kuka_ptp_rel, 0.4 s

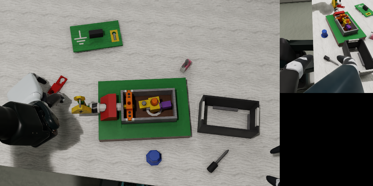R joints -119 -95 133 -28 51 3 3, 352 -258 225, 8 79 -61, 99 -11 -1, 47, tips -5 58 202, 1 119 199, -12 80 139, -35 88 135, -57 99 133. L joints -101 38 -142 -8 -110 14 65, 512 289 48, 39 -35 -85, 55 83 -9, 43, tips -16 74 181, -7 170 173, 5 111 123, 28 117 119, 51 127 115. Camera 196 -3 1006, 33 5 -94, 14 -99 0

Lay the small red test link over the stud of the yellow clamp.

R: GRIP(50.2)
L: PTP_REL {A1 1.34, A2 -1.08, A3 0.10, A4 1.64, A5 0.06, A6 -0.40, A7 -0.19}
L: GRIP(48.6)
